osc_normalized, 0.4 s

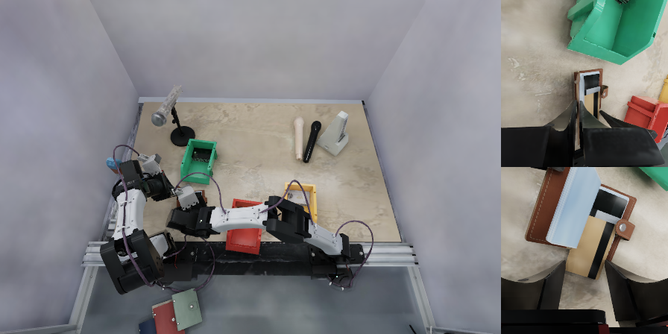R 139 224 25, 61 34 -72, 49 -87 1, 59. L 218 300 76, 53 -35 -77, 12 -87 48, 2. Camera -161 20 962, 48 -1 -87, 0 -100 1

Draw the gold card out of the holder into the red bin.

[-0.119, -0.053, 0.037, 0.000, 0.000, 0.000, -0.23, 0.000, 0.001, 0.000, 0.000, 0.000, 0.000, 1.00]
